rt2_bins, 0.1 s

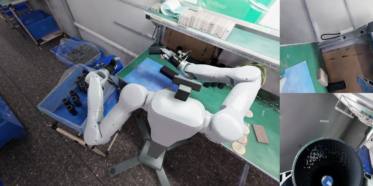R 432 200 298, 15 95 29, 53 17 -83, 52. L 291 470 210, 97 -4 -22, 19 -35 92, 75. Camera -295 42 860, 51 23 -83, 40 -92 0

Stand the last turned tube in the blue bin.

0 128 133 129 133 127 130 149 134 108 137 121 118 110 20
